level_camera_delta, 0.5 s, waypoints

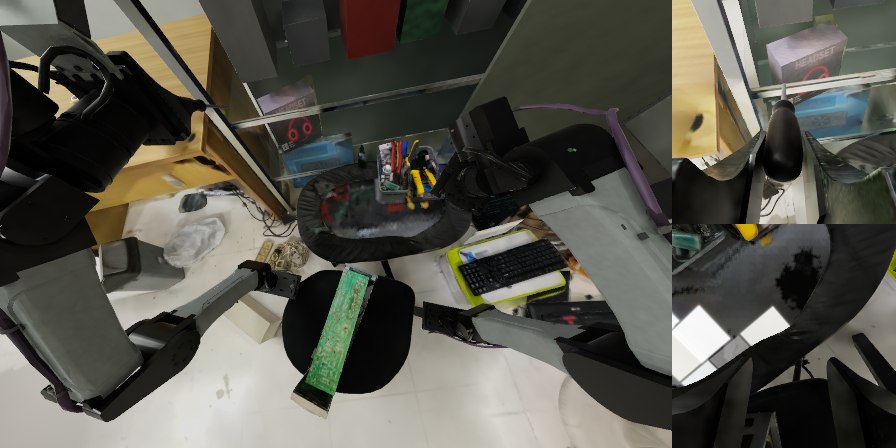R 233 428 218, 23 86 46, 84 6 -53, 51. L -285 197 295, 0 17 99, 100 7 -1, 24. Camera 657, -9 93 35, 100 10 0

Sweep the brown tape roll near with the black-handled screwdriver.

R501500500501500500501 L440486496495477494476
